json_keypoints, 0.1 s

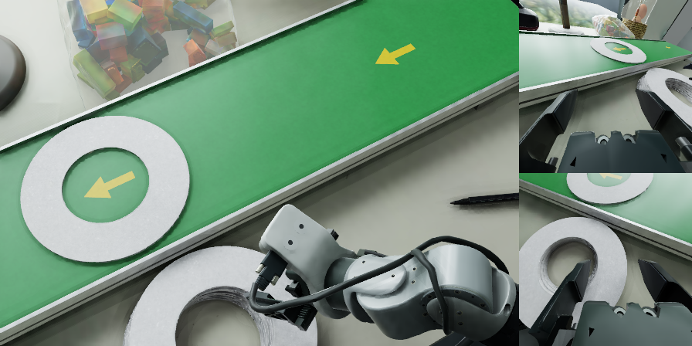R 268 -101 52, 65 36 -67, 47 -88 -1, 65. L 305 164 51, 80 -53 -28, -50 -85 19, 83. Camera 64 26 673, 44 -25 -86, -49 -87 0
{"right": {"points": [189.5, -143.8, 132.1, 248.1, -63.3, 52.6, 288.1, -138.8, 51.6]}, "left": {"points": [208.8, 227.7, 84.7, 278.9, 120.1, 60.6, 330.3, 207.5, 41.3]}}

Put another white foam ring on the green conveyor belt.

{"right": {"points": [189.6, -143.9, 127.5, 248.1, -63.0, 48.1, 288.3, -139.1, 46.9]}, "left": {"points": [208.8, 227.7, 84.7, 279.0, 120.2, 60.8, 330.4, 207.6, 41.4]}}
